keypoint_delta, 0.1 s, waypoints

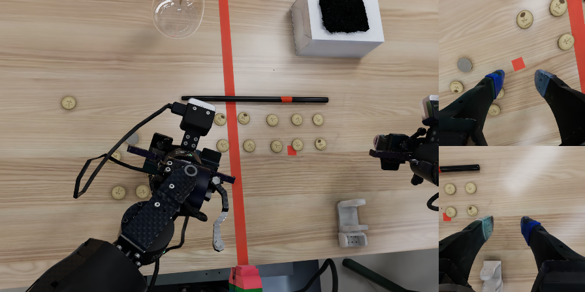R 452 608 166, 0 87 50, 100 0 0, 33. L 88 659 138, 11 91 40, 97 0 -26, 40. Camera 701, 22 95 22, 97 -23 0

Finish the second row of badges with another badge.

R500500501499500498499500499 L459497483494500509482499497
